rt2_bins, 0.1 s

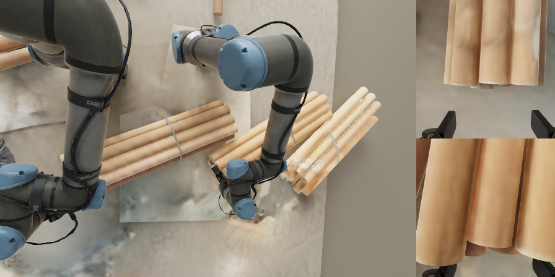R -551 -112 95, 8 -19 -98, -93 -37 0, 88. L -374 484 153, 4 -20 -98, -99 -16 0, 88. Camera -180 260 1061, -18 -34 -92, -22 -90 38

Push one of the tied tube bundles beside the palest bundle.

0 128 125 128 128 128 128 0 128 128 128 128 128 128 0
